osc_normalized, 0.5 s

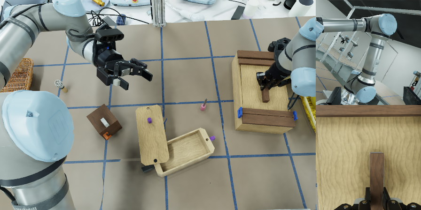R 555 -404 106, 3 0 -100, -13 -99 0, 19. L 461 57 340, -68 -72 16, -57 65 50, 88. Camera 174 -3 817, 41 3 -91, -3 -100 -4

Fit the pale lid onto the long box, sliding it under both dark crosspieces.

[0.003, -0.003, -0.014, 0.003, 0.028, 0.000, 0.99, 0.000, 0.000, 0.000, 0.000, 0.000, 0.000, -1.00]
